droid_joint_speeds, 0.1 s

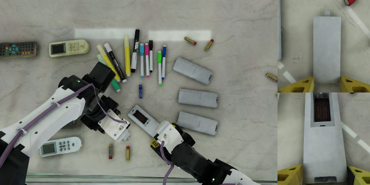R joints 59 84 13 29 10 9, 186 -59 14, 53 53 -66, 71 -70 1, 45. L joints -32 107 63 -50 21 98, 224 95 21, -25 -28 -93, -77 63 2, 25. Camera 151 -1 847, 20 1 -98, 0 -100 -1

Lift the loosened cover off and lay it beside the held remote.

[0.00, 0.00, 0.00, 0.00, 0.00, 0.00, 0.63, 0.01, 0.03, 0.01, 0.02, 0.00, 0.01, 0.76]
